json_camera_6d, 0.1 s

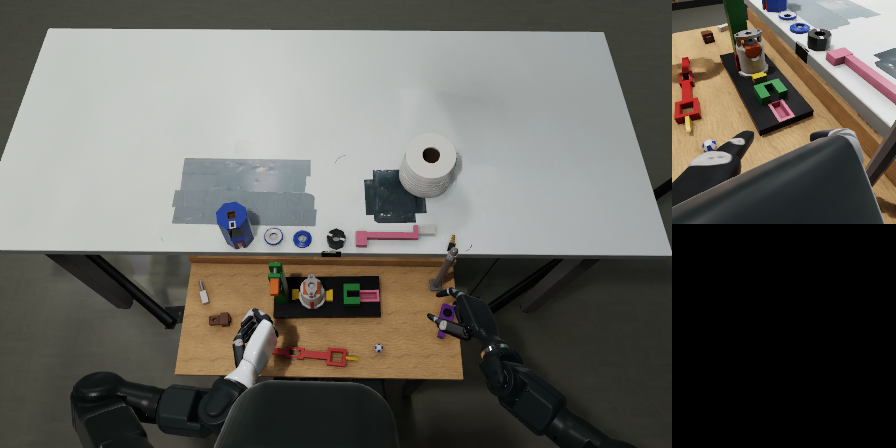R 220 181 1114, -81 -17 56, 44 -80 40, 44, tips -16 81 195, -9 138 188, -19 101 133, -40 110 125, -61 122 120. L -190 216 1084, -42 -16 89, 84 -44 32, 11, tips 60 105 162, 51 150 156, 50 112 118, 72 114 107, 94 120 97. Camera 1145, 0 -44 -90
{"right": {"position": [0.220, 0.181, 1.114], "rotation": [-0.382, -0.570, -0.727, 0.441, -0.804, 0.399], "gripper": 0.044, "thumb": [-0.016, 0.081, 0.195], "index": [-0.009, 0.138, 0.188], "middle": [-0.019, 0.101, 0.133], "ring": [-0.040, 0.110, 0.125], "little": [-0.061, 0.122, 0.120]}, "left": {"position": [-0.190, 0.216, 1.084], "rotation": [-0.339, -0.886, -0.316, 0.840, -0.436, 0.323], "gripper": 0.011, "thumb": [0.060, 0.105, 0.162], "index": [0.051, 0.150, 0.156], "middle": [0.050, 0.112, 0.118], "ring": [0.072, 0.114, 0.107], "little": [0.094, 0.120, 0.097]}}

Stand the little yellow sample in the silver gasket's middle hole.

{"right": {"position": [0.220, 0.181, 1.114], "rotation": [-0.383, -0.570, -0.727, 0.441, -0.804, 0.399], "gripper": 0.050, "thumb": [-0.016, 0.081, 0.195], "index": [-0.009, 0.138, 0.188], "middle": [-0.019, 0.101, 0.133], "ring": [-0.040, 0.110, 0.125], "little": [-0.061, 0.122, 0.120]}, "left": {"position": [-0.175, 0.220, 1.079], "rotation": [-0.334, -0.836, -0.435, 0.811, -0.490, 0.319], "gripper": 0.000, "thumb": [0.060, 0.105, 0.162], "index": [0.051, 0.150, 0.156], "middle": [0.050, 0.112, 0.118], "ring": [0.072, 0.114, 0.107], "little": [0.094, 0.120, 0.097]}}
